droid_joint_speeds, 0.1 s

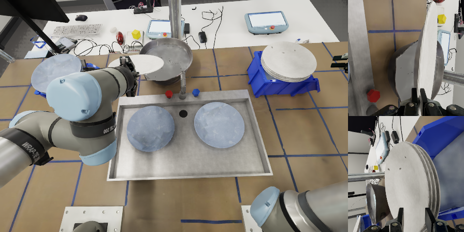R joints 37 -58 77 -80 -35 -36, 645 -651 229, 49 71 -51, -27 -43 -86, 32. L joints -101 -92 -120 -10 95 -95, 577 147 294, 74 -7 -67, 67 -2 74, 6. Camera 227 -10 687, 41 4 -91, -2 -100 -6

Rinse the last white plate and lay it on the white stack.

[0.00, 0.00, 0.00, 0.00, 0.00, 0.00, 0.64, 0.05, -0.66, 0.73, -0.49, -0.32, 0.41, 1.00]
